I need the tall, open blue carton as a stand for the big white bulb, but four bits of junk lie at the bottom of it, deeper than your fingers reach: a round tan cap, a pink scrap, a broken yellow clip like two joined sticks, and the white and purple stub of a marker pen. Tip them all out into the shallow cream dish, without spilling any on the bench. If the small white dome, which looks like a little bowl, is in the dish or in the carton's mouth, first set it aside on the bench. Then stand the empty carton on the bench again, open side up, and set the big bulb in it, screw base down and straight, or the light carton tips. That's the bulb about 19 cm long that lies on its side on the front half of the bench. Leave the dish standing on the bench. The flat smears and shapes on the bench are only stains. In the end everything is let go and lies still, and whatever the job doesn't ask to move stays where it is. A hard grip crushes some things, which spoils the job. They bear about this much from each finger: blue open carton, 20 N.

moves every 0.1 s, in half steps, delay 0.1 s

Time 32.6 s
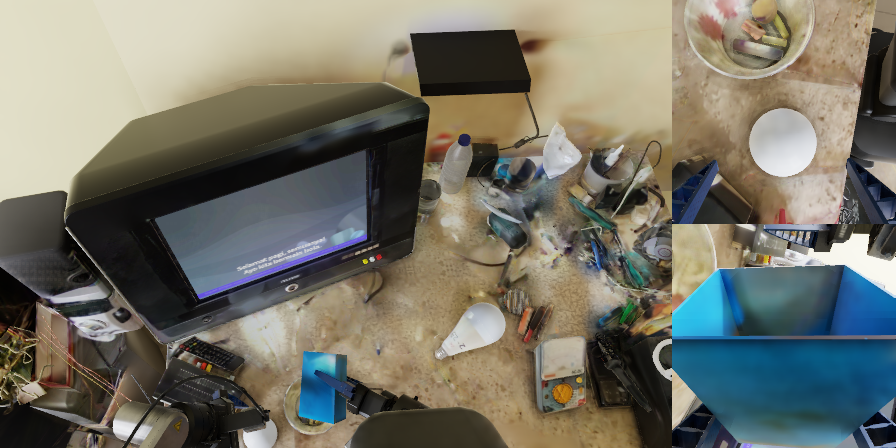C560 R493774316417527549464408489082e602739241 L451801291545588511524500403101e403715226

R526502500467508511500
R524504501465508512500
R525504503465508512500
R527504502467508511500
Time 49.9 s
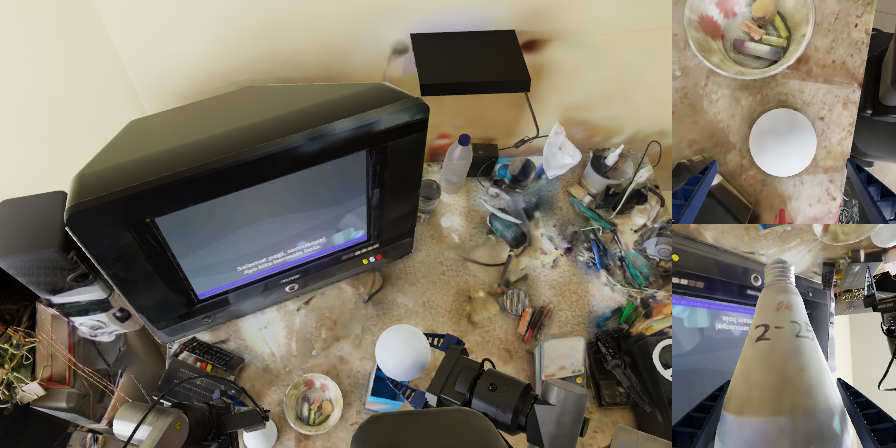C560 R526743317423542547448500415087e637694253 L451801291545588511524500403101e403715226

R498500497
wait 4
R499512498
R497522499
R501532502
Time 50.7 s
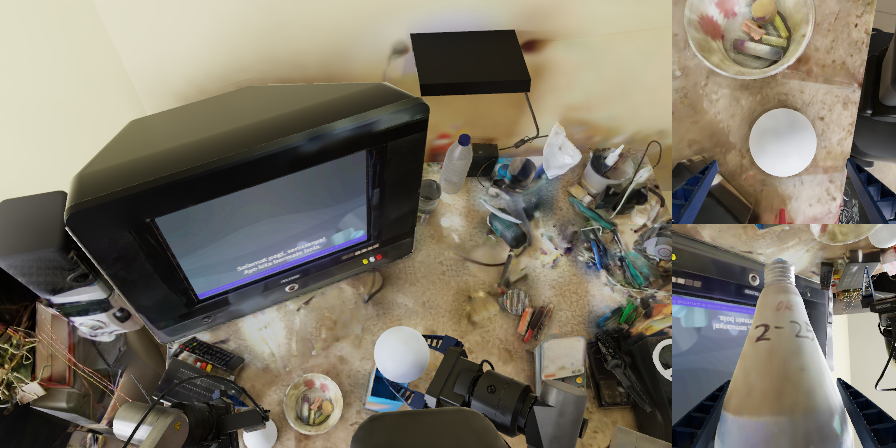C560 R526745316422542547448501414087e636695252 L451801291545588511524500403101e403715226

R502520503
R502520503
R501524502
R501530502
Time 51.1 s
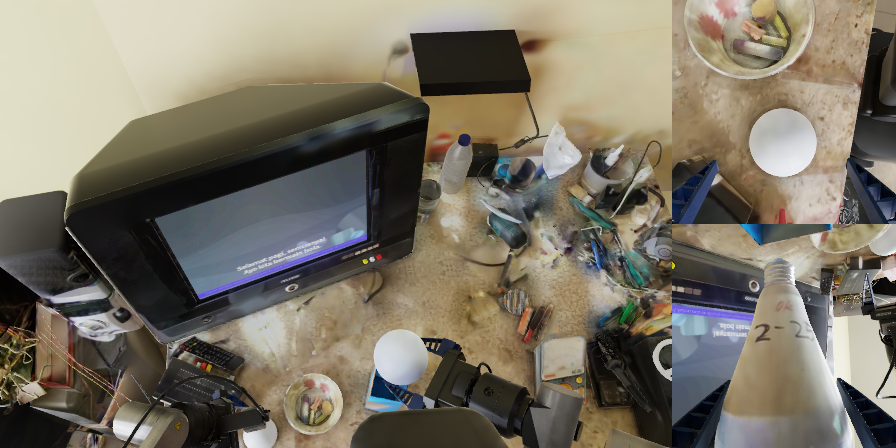C560 R526749316422542547448501414087e635698252 L451801291545588511524500403101e403715226

R501532502
R501532502
R499530503
R499520503
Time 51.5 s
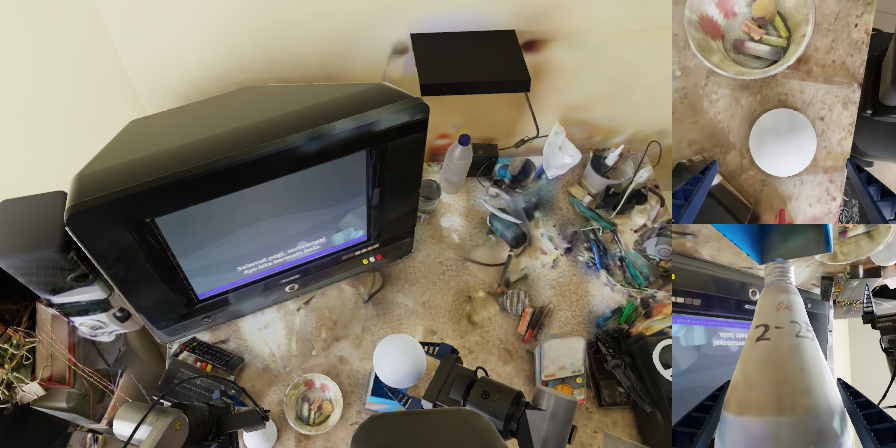C560 R526755316422542547448500414087e634702251 L451801291545588511524500403101e403715226

R501520502
R501526502
R501532502
R501532502
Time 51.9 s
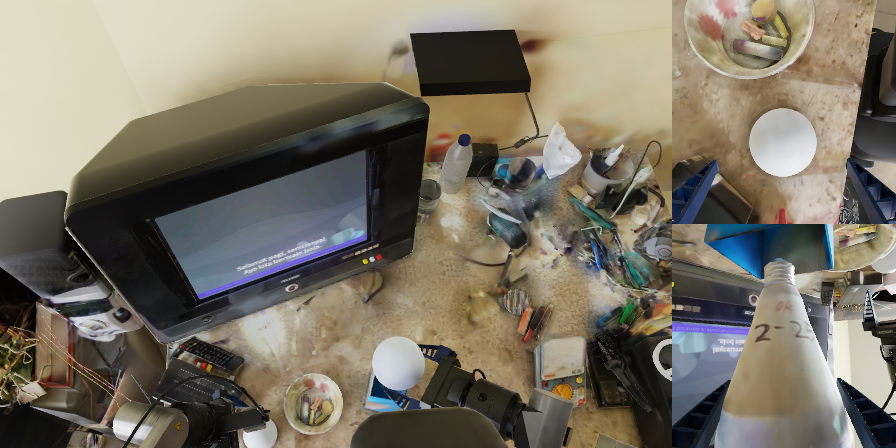C560 R526760316422542547448500414087e633705251 L451801291545588511524500403101e403715226

R499530503
R499530503
R501524502
R502524503
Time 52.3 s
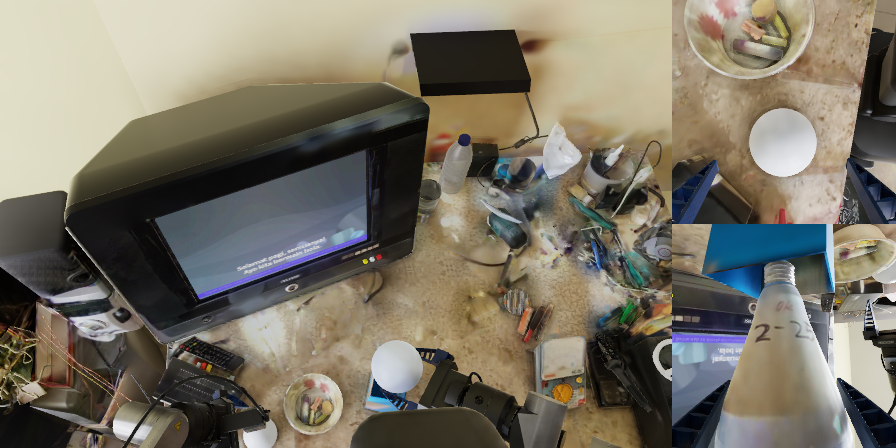C560 R526766316422542547448500414087e631709250 L451801291545588511524500403101e403715226

R501526502
R501526502
R499522503
R499520503
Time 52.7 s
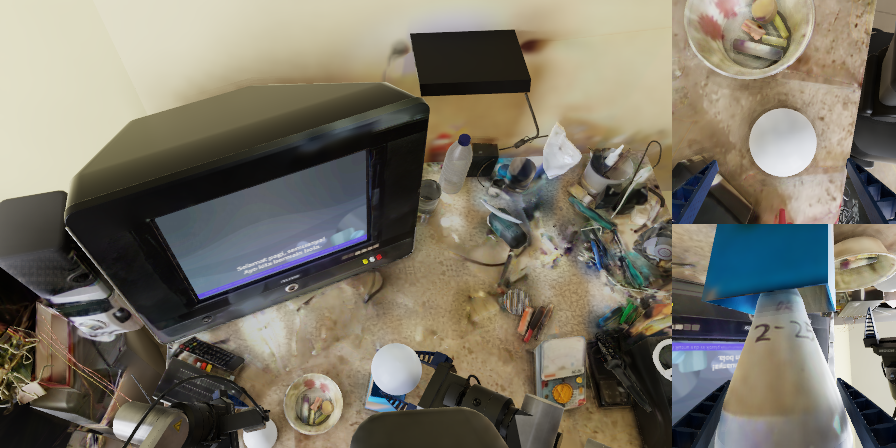C560 R526770316422542547448500414087e630711250 L451801291545588511524500403101e403715226

R499518503
R501516502
R501514502
R501514502
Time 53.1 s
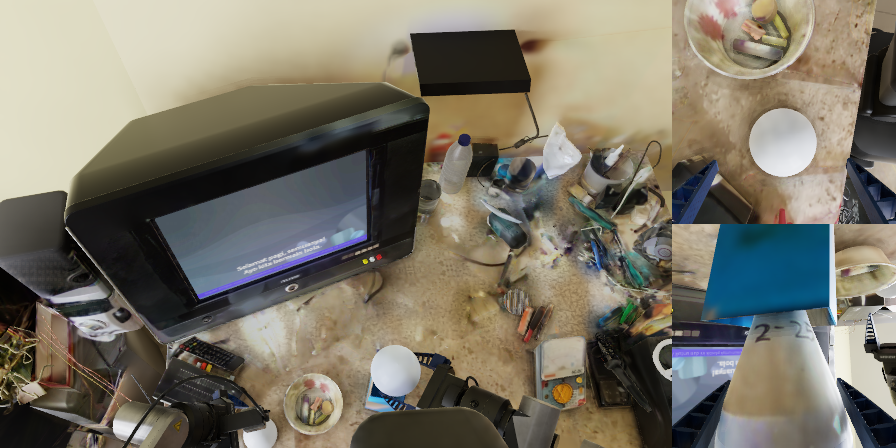C560 R526773316422542547448500414087e629713250 L451801291545588511524500403101e403715226

R501514502
R499510503
R499508503
R499508503
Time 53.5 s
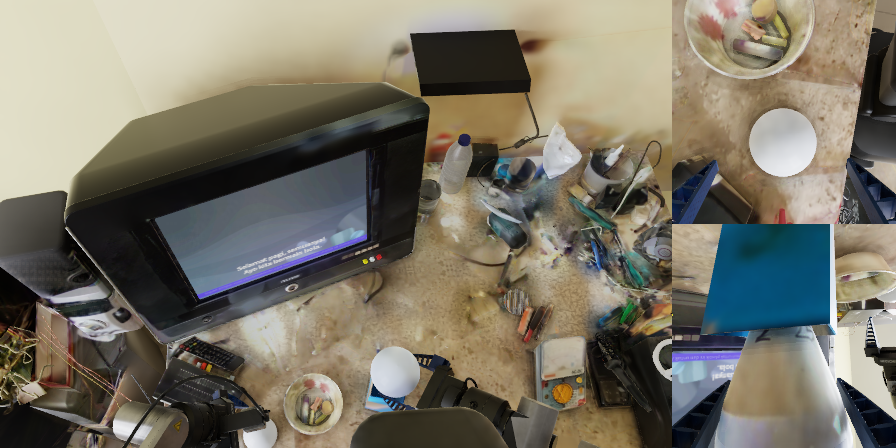C560 R526775316422542547448500414087e628714250 L451801291545588511524500403101e403715226

R501510502
R501510502
R501510502
R501510502
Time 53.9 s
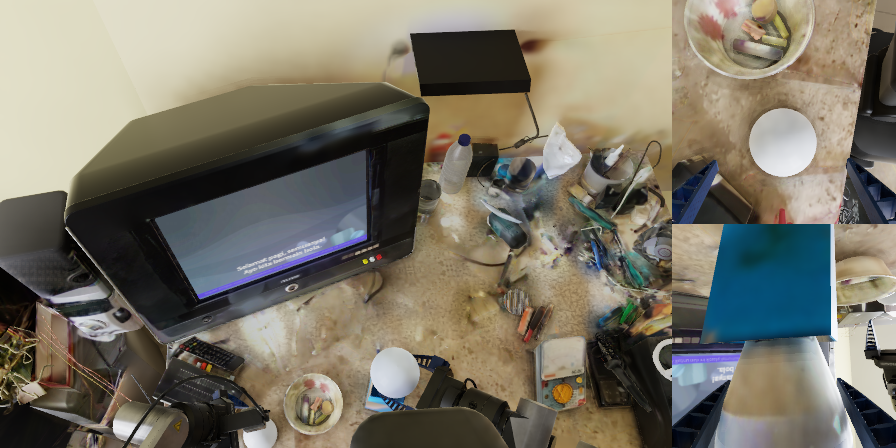C560 R526777316422542547448500414087e628715250 L451801291545588511524500403101e403715226

R499508503
R499510503
R499510503
R501510502
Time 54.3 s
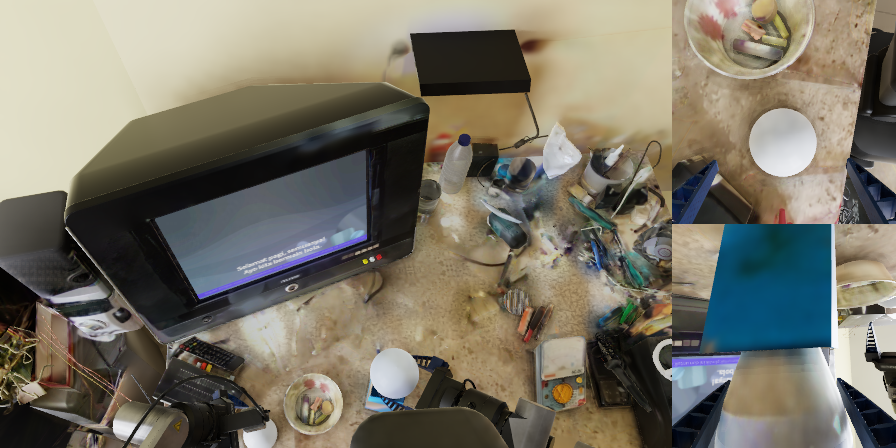C560 R526779316422542547448500414087e627716250 L451801291545588511524500403101e403715226

R501508502
R501504502
hold
hold
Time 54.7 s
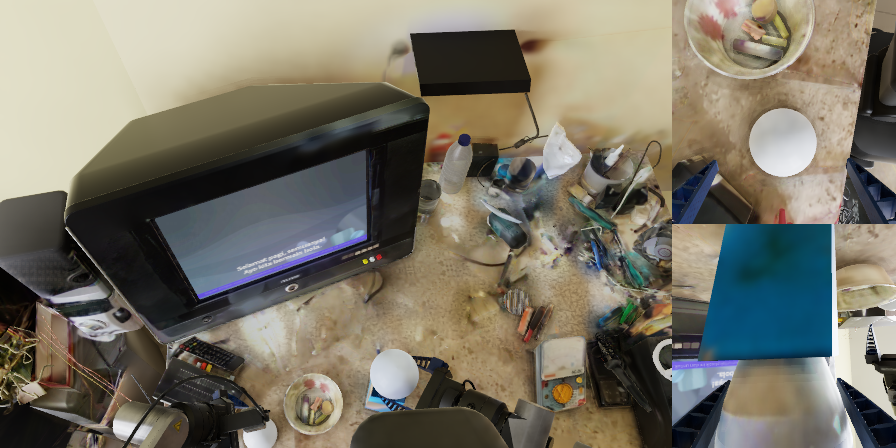C560 R526780316422542547448500414087e627716250 L451801291545588511524500403101e403715226

hold
R501506502500500500515
R501510502500500500515
R511502495499500498512
R519494489
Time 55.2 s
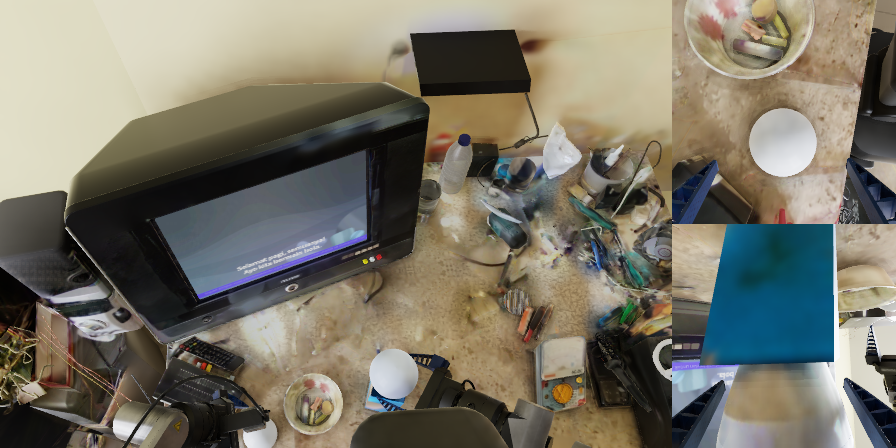C560 R526780316422542547449500414100e627716250 L451801291545588511524500403101e403715226

R525490487
R527488486
R518492491
R540474478
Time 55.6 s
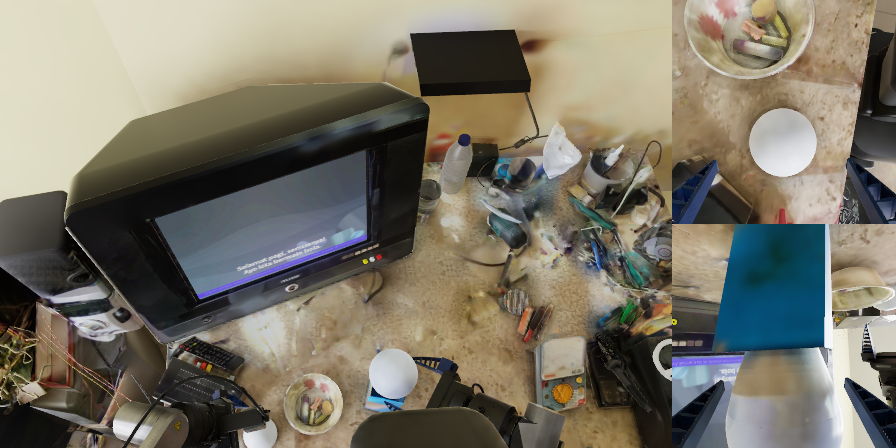C560 R530778314422542547449500414100e631710247 L451801291545588511524500403101e403715226

R564450463
R567456464
R551466469e527428483
R529484482e514458496
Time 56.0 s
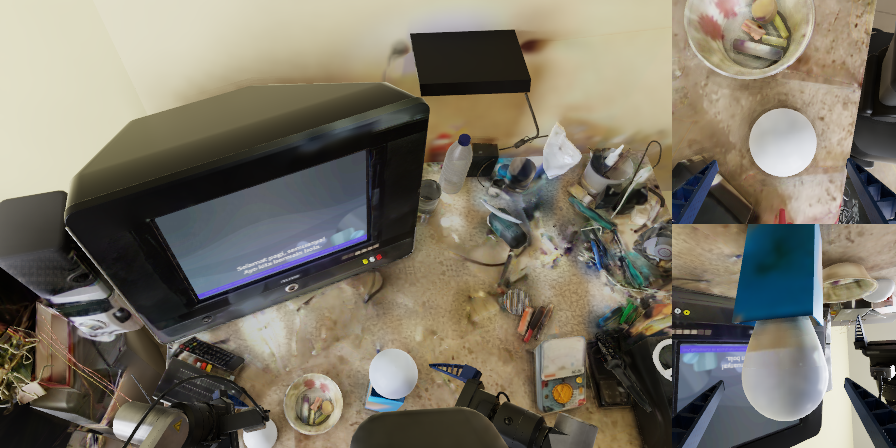C560 R541769307422542547449501414100e636700242 L451801291545588511524500403101e403715226

R512498493
hold
hold
hold
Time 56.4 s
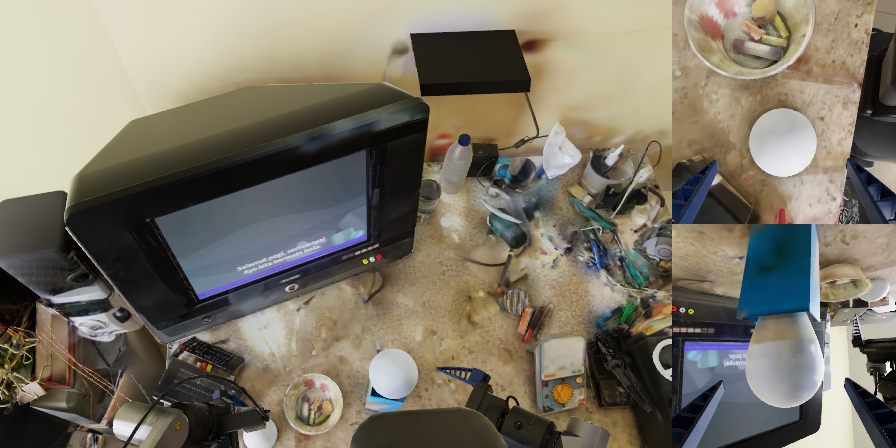C560 R542768306423542547448500414100e637696242 L451801291545588511524500403101e403715226

hold
hold
hold
hold
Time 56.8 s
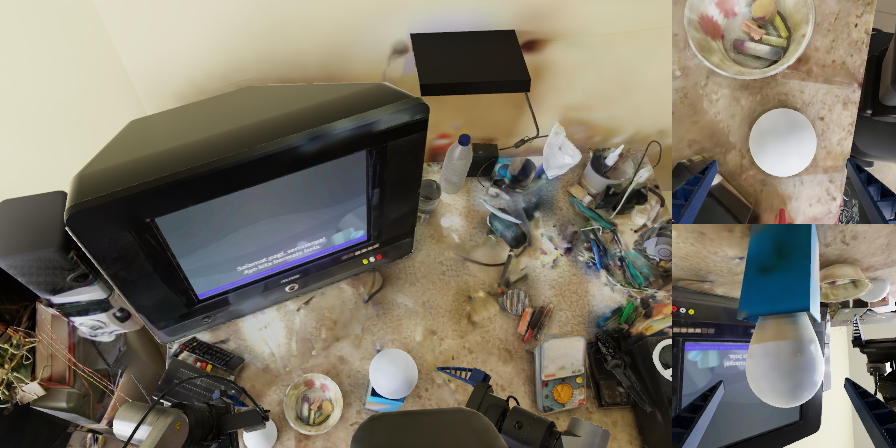C560 R543768306423543547448500414100e637696242 L451801291545588511524500403101e403715226

hold
hold
hold
hold
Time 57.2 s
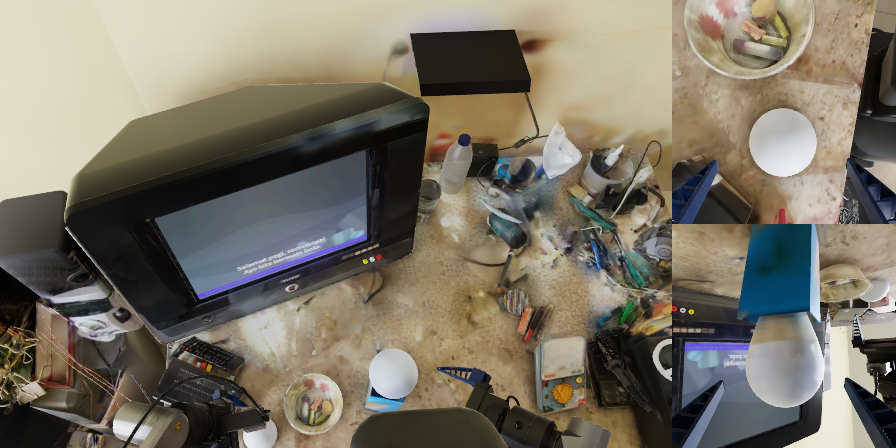C560 R543768306423543547448500414100e637696242 L451801291545588511524500403101e403715226

hold
hold
hold
hold
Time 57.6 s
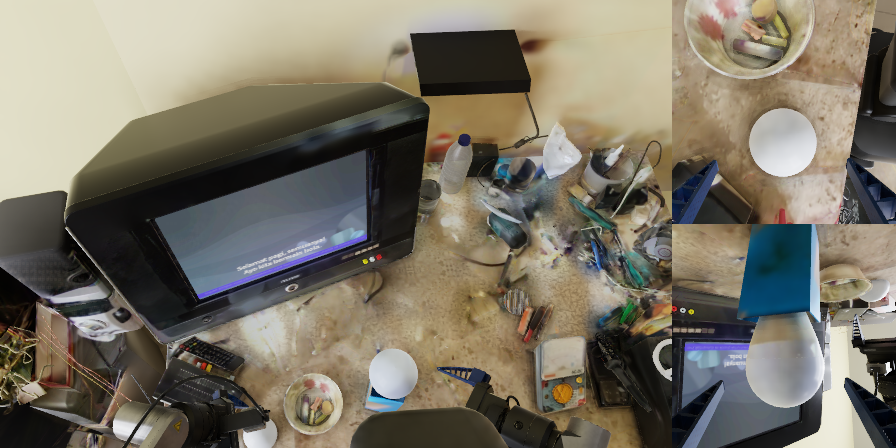C560 R543768306423543547448500414100e637696242 L451801291545588511524500403101e403715226

done
